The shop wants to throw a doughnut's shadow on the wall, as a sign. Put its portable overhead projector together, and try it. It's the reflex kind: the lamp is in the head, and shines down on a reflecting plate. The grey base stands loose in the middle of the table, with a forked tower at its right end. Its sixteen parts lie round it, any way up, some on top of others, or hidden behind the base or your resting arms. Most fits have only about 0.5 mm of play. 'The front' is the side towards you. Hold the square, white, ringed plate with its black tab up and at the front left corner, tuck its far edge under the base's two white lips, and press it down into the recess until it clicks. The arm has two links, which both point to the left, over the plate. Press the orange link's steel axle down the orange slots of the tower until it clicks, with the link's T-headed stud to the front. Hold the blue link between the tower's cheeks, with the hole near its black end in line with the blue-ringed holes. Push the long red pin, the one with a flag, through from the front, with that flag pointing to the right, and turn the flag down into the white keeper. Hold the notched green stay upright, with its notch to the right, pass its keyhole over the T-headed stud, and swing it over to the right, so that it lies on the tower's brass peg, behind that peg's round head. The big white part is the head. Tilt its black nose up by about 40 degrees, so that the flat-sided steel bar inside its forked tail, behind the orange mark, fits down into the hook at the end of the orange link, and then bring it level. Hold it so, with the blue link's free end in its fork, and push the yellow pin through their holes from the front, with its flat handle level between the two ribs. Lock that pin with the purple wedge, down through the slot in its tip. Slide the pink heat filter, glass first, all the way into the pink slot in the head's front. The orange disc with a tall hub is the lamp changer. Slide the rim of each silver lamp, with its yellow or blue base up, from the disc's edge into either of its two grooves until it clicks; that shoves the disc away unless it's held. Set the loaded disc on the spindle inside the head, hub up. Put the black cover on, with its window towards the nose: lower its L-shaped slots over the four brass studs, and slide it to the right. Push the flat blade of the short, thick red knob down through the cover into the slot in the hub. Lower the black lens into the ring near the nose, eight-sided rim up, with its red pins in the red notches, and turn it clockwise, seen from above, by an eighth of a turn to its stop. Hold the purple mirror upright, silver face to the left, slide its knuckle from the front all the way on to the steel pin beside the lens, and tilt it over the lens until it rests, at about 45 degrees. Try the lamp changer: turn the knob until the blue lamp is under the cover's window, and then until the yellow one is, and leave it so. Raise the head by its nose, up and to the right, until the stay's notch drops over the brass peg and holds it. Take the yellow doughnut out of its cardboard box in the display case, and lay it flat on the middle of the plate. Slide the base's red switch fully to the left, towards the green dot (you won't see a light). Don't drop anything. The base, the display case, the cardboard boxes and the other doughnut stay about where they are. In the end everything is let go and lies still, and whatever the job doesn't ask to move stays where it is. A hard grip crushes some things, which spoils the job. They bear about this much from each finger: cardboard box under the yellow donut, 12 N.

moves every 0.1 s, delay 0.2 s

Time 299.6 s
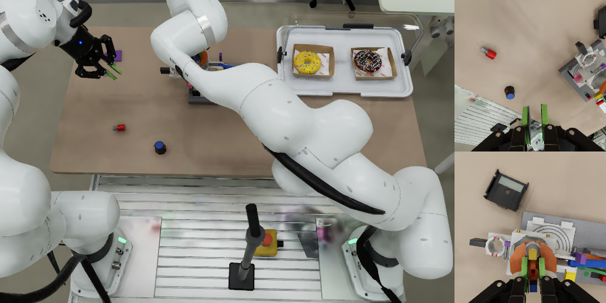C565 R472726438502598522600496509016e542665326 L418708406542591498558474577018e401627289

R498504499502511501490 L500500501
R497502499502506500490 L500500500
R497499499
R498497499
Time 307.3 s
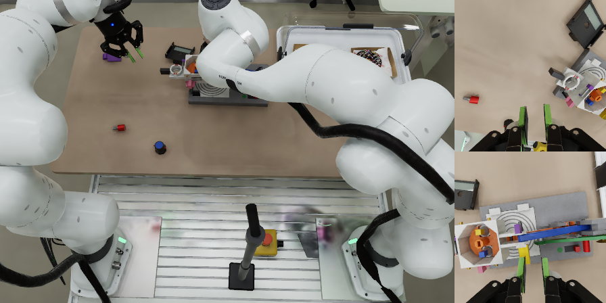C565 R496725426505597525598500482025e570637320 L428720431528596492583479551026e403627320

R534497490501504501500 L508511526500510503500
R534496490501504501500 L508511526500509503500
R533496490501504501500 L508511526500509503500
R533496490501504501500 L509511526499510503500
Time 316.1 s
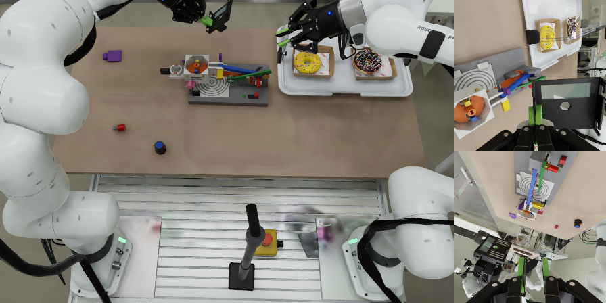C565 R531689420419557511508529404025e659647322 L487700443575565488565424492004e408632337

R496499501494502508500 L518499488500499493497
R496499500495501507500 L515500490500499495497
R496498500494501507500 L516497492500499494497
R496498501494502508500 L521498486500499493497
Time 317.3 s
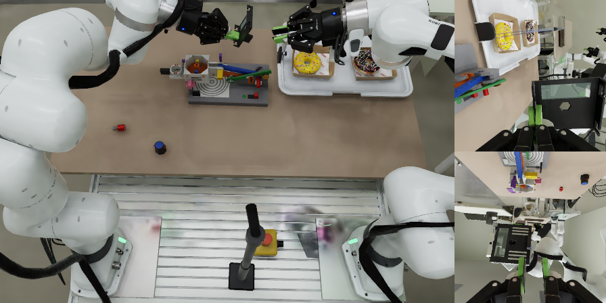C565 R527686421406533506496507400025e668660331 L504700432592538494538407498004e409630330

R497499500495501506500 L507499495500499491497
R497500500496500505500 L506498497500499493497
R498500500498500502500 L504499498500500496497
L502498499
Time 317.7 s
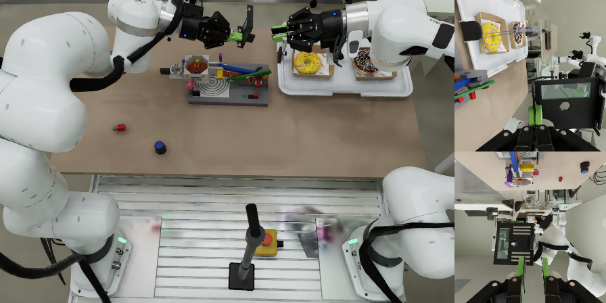C565 R527686421404527506494501400025e669663332 L507700430596528495528404499004e409630330

L501498499
L501498500
L501498500
hold
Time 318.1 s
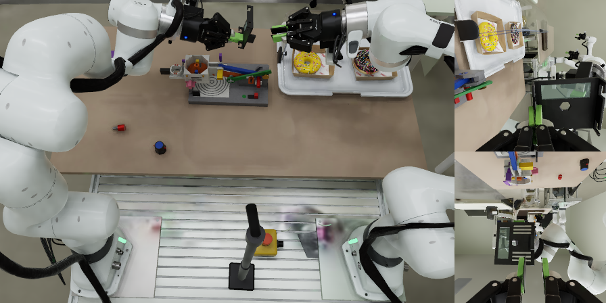C565 R527686421404526506494500400025e670664333 L507700430597526495526403500004e409630330

hold
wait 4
R489503501500499500500
R481505501500498500500
R477505503500498500500
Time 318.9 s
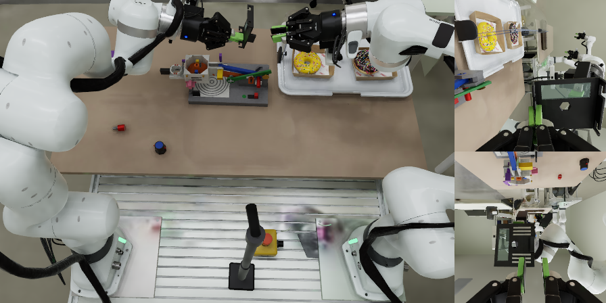C565 R526686421404526505495500400025e669664335 L507699430597525495525403499004e409630331

R488501504
R494501502
R494502500
R490504499
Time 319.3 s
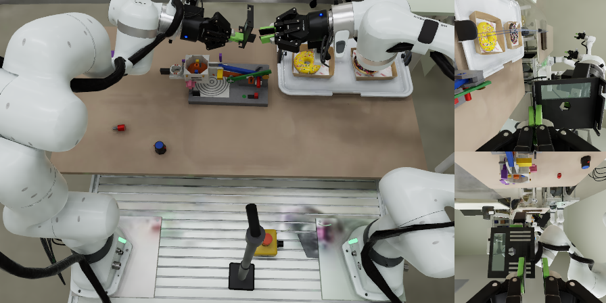C565 R519687422404526503497500400025e665664340 L507699430597525495525403499004e409630331

R490503501
R493502502
R494501502
R493502501
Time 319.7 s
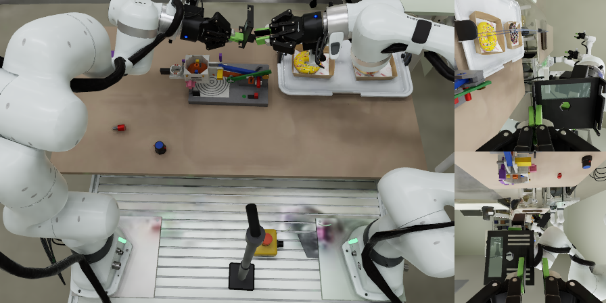C565 R515689422404526503497500400025e664664342 L507699430597525495525403499004e409630331

R494501501
R497501501
hold
hold
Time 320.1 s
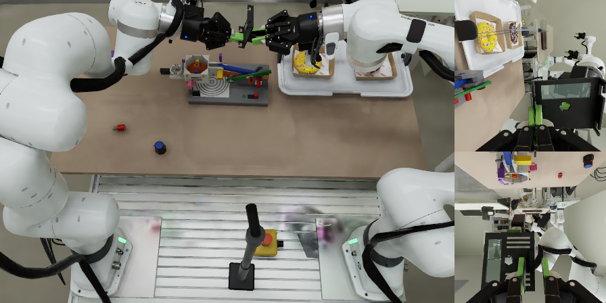C565 R513689422404526503497500400025e663664344 L507699430597525495525403499004e409630331

hold
R501499500499499500475
R501499500499499500475
R501500500500500500478
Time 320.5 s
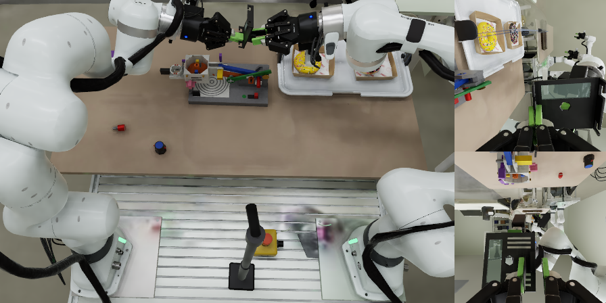C565 R513689422403526503497500400021e662664344 L507699430597525495525403499004e409630331

R500501500500500500489
R500501499500500500493
R500500500500500500493
R500500500500500500493 L500499500500500500514
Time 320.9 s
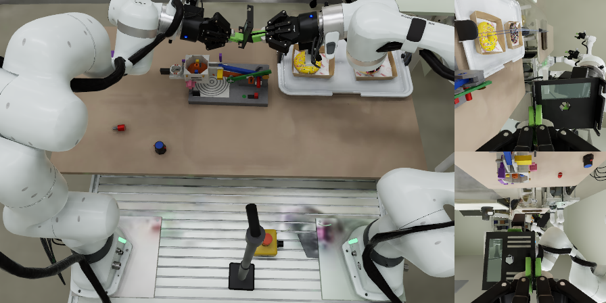C565 R513689422403526503497500400007e662664344 L507699430597526495526403499004e409630331

L500499500500500500514
L500499500500500500513
hold
hold
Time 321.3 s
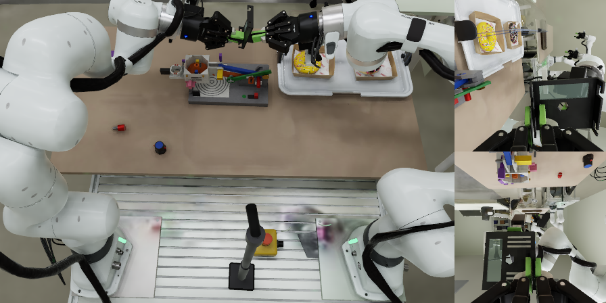C565 R513689422403526503497500400007e662664344 L507699430597525495525403499018e409630331

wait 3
R506499500 L492498500
R513499501501500499493 L485496500
R504505503508499494493 L473493499
R491512504514498490493 L469493499
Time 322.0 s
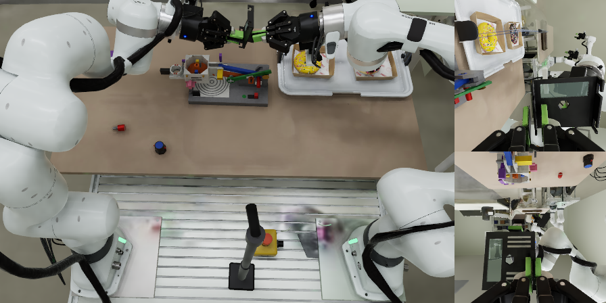C565 R515689423404526503497500400007e661662343 L504698430597526495526403499018e409630330

R477514504515498487493 L467496496500500504500
R477512507515498488493 L468499494500500507500
R483513508515498488493 L470501490499500509500
R484513507515497489493 L470503489499500509500
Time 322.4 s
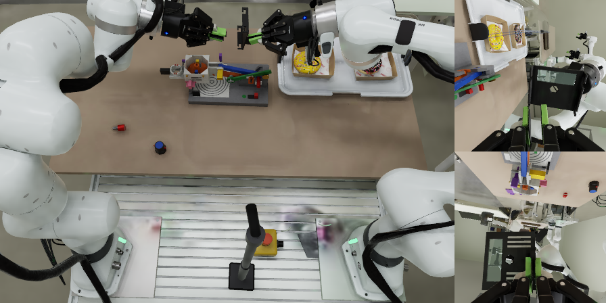C565 R510694424409542507502521402007e654654342 L491697430595531496531405499018e407628325

R482514506515497488493 L471507489499500509500
R481513507514496488493 L472507488499500509500
R481512507514496487493 L473508487499500509500
R481512507514495487493 L473508487499500509500
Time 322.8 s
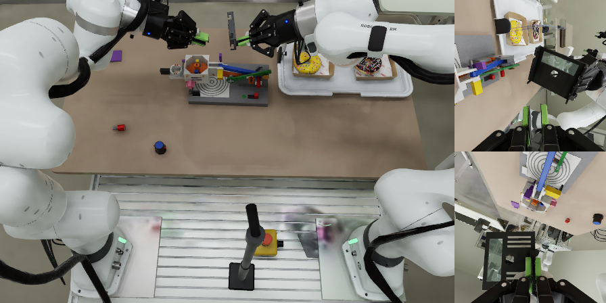C565 R504699426416553512512538408007e643646342 L480698427591541496541409500018e406627318

R482513507514495487493 L474508487499500509500
R482513507513495487493 L475508487499500508500
R482512507513495487493 L475508488499500508500
R482512506512494487493 L476508487499500508500
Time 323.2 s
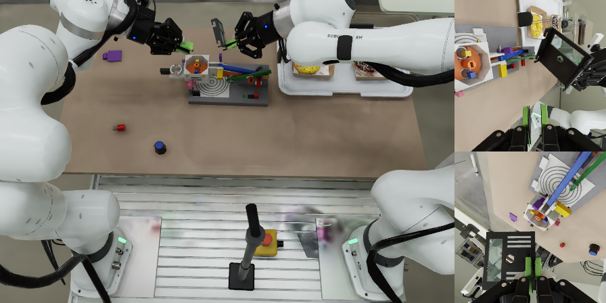C565 R495705429428567519529553421007e625638340 L468702421584554496554416501018e406626311

R482512506512493486493 L476508488499500508500
R483513507512493486493 L477508488499500508500
R482512508511494486493 L477508489499500508500
R482513506511493486493 L478506489499500507500
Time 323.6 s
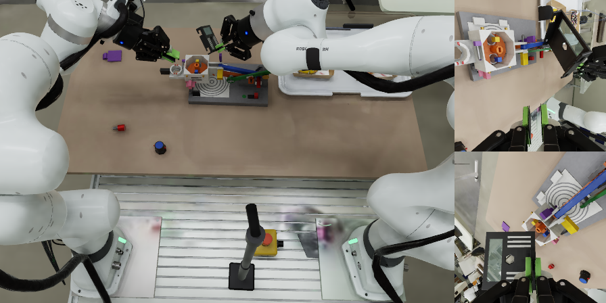C565 R489710430440576524546558433007e612634338 L459705417578562496563422501018e406626306

R483513508510493485493 L479506489500499507500
R484514508510493485493 L479507489500499507500
R484514507510492485493 L480507490500499507500
R485514506509492486493 L480507491499500507500
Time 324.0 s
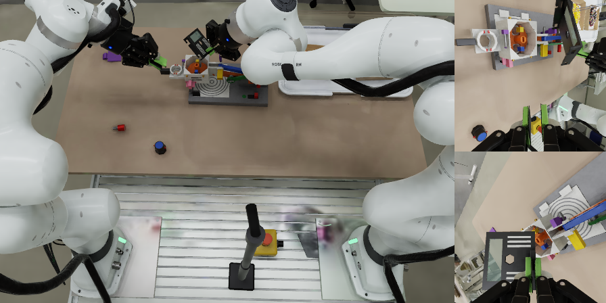C565 R482715432454584530566555448007e599635339 L450708413571570496571429502018e406626301

R492508505505496492493 L488504495499500504500
R495504504505496491493 L492502495499500505500
R499503503508493487493 L491503495500499507500
R496505501508492484493 L488503495500499510500
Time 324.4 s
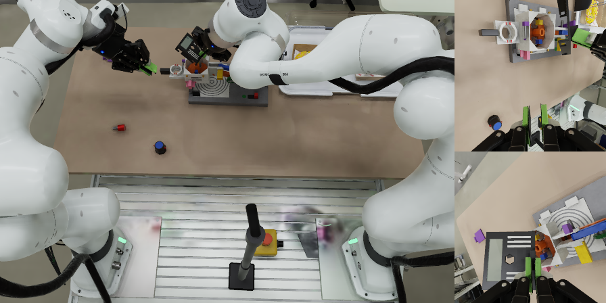C565 R478720434467587535580546462007e592639343 L443711410564576496577436503018e407626297

R496505501507492485493 L490503495500499509500
R500504504504496491493 L495502498499500505500
R499504503504495491493 L495502498500500505500
R500505501505492486493 L493503498500500507500
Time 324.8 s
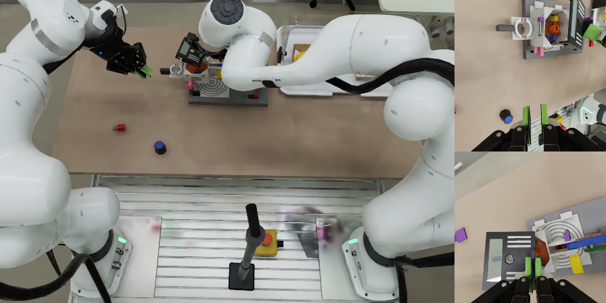C565 R477721434481589541591531474007e588640344 L439712409555583497583445504018e408627294

R497504500504495490493 L496501498500499506500
R497503501503496490493 L497501498499499505500
R502504504505493486493 L494503498499499506500
R499506501505492483493 L495502499500500506500
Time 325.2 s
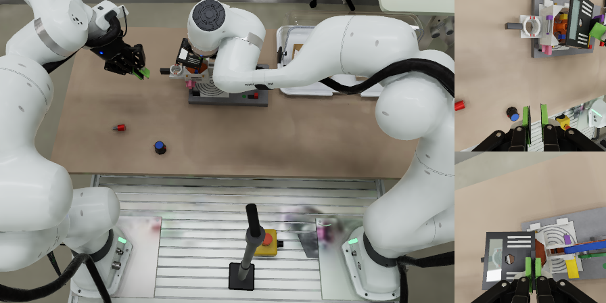C565 R478723435491589545597517484007e584643346 L437712408549587497587452504018e409627292

R496505500505491484493 L497500499500500505500
R500504502503495490493 L498500499
R499502502
hold
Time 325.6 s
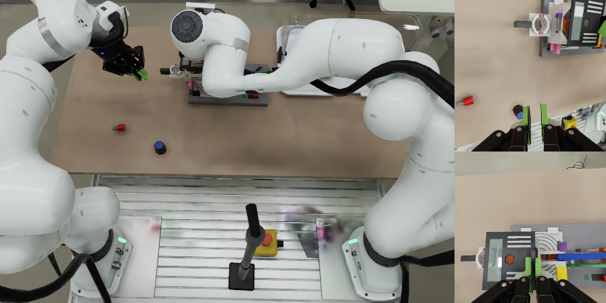C565 R478725434505587549600498495007e580645347 L436713407543590497590458505018e410628291

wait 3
R499503499
R500506499
R500508499
R500508500
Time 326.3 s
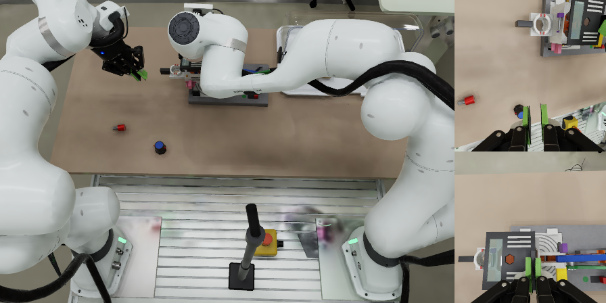C565 R478726434506587549600496495007e579646348 L435713407542591497591458505017e410628291

R499507500
R499507500
R500508500
R500508500
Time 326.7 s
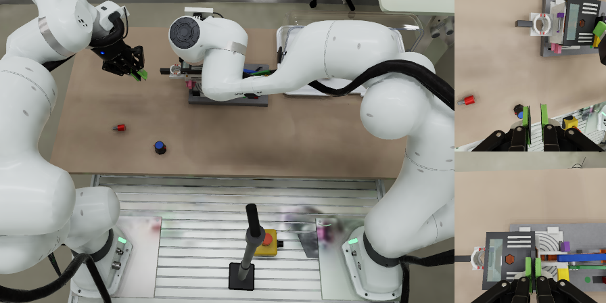C565 R478728434506587549600496495007e579646348 L435713407542591497591458505017e410628291

R500508500
R500508500
R500505500
R499502501
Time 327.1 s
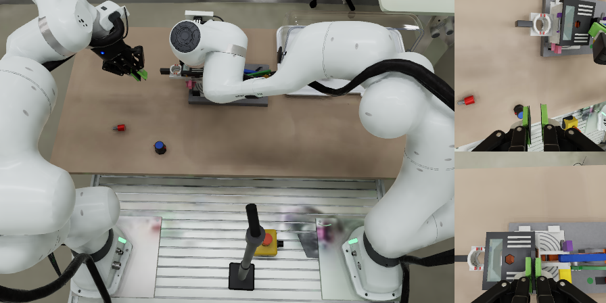C565 R478731434506587549600496495007e579647349 L435713407542591497591458505017e410628291

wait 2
R501500500
R503500500
R505500500
R506500500
R506500499
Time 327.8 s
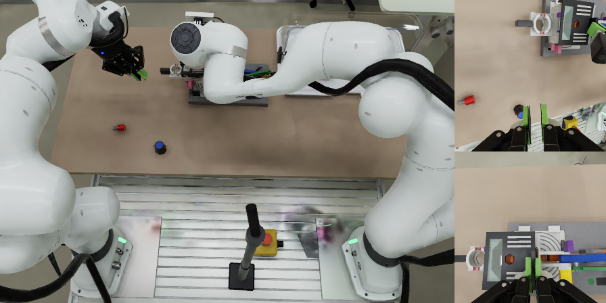C565 R478732434505587550600496495007e579647349 L435713407542591497591458505017e410628291

R506500499
R504500499
R502500499
R500500500
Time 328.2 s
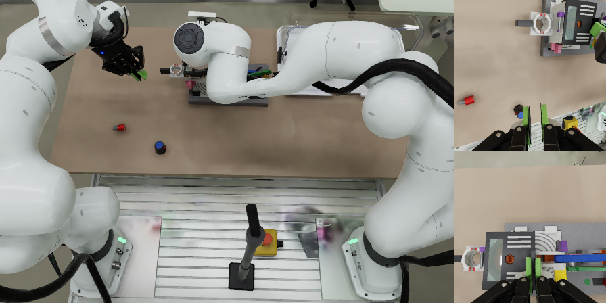C565 R480732434505587550600497495007e580646348 L435713407542591497591458505017e410628291

hold
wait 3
R500500500500500500514
R500500500500500500510
R500500500500500500510
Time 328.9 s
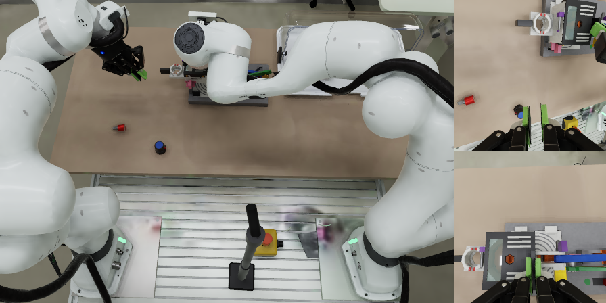C565 R480732434505587550600497495007e580646348 L435713407542591497591458505017e410628291

hold
hold
hold
R500493495 L498504498502503502525
R499486491 L496509496503507504525
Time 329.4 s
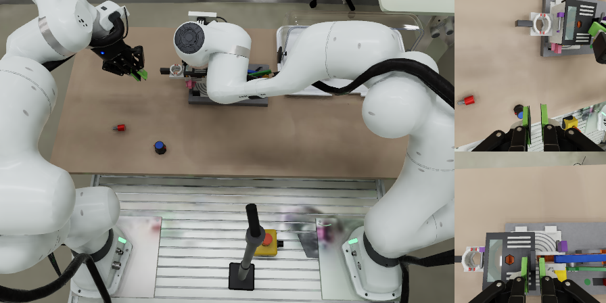C565 R480732434505587550600497495017e580645348 L435713407542591497591458505017e410628291

R507479486500501501500 L492515493505511508522
R516478484500502501500 L491517491505513509514
R527485485499503502500 L491518490505514510505
R531491486499504503500 L490519490505515509500
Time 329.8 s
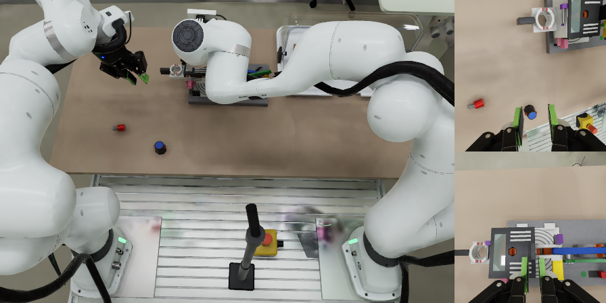C565 R482724430505587550600497494017e583642343 L433718405534594497594466489042e410628290

R535496489499505503500 L490519491505515510500
R535497490500505503500 L490518491504515510500
R534497489499504503500 L491518491503515510500
R534498489499504503500 L490518491502515509500
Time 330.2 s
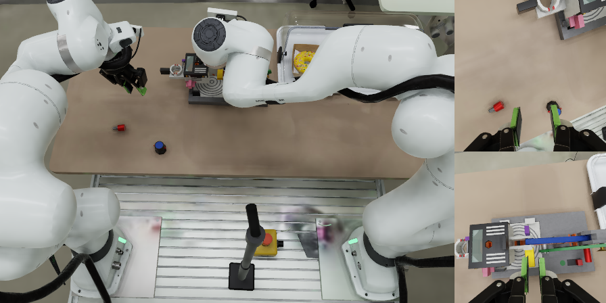C565 R495721425506587548599501487017e589633331 L429726401520598497592481466042e411628287

R535498490499505503500 L489519491502515509500
R534498490500505503500 L490518491502515509500
R534498489500504503500 L491518491501516510500
R535498490500504503500 L491518491501516510500
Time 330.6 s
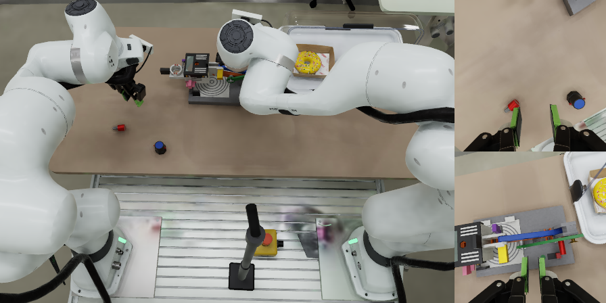C565 R507720421506588547598504481017e591629317 L426732398508600496585491448042e411629286

R535498491499504503500 L491518492500515509500
R534498491499505503500 L490519493500515509500
R534498491499505503500 L491517494499516509500
R534498490500504503500 L493515496498516509500
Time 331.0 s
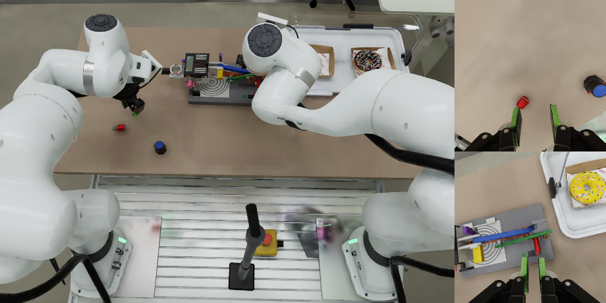C565 R521719417505589546596508474017e590627299 L422740395493600497571502430042e412629286

R534497490500504503500 L495509497497515509500
R534497490499504503500 L496506499497515510500
R534497490499505503500 L498504500497516510500
R534498490499505503500 L498505500496515509500
